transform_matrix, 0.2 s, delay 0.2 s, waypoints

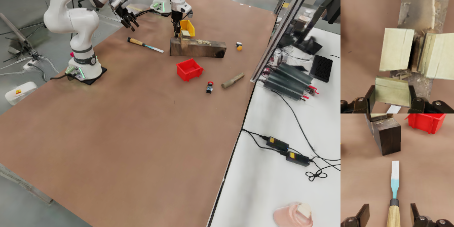R 65 -79 134, 71 8 -70, 11 -99 1, 62. L 353 3 141, 4 2 -100, 62 -79 0, 49. Camera 848 -1162 870, -23 56 -80, 89 45 6
right matrix: 0.691 0.111 0.715 0.065 0.082 -0.994 0.075 -0.079 0.718 0.007 -0.696 0.134; gripper: 0.062
left matrix: 0.787 0.616 0.035 0.353 0.615 -0.788 0.025 0.003 0.043 0.002 -0.999 0.141; gripper: 0.049

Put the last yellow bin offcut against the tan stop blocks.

right matrix: 0.692 0.112 0.713 0.065 0.080 -0.994 0.078 -0.079 0.718 0.003 -0.696 0.134
left matrix: 0.786 0.617 0.039 0.361 0.616 -0.787 0.027 -0.008 0.047 0.003 -0.999 0.142; gripper: 0.009
